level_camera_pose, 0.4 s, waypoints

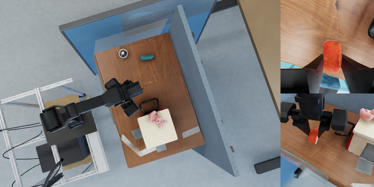R -77 1235 83, 7 100 4, 62 -1 -79, 25. Camera 1290, 0 100 8, 100 0 0
R481809271507600504562499421025

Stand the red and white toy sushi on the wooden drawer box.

R502781255511599503548497412019
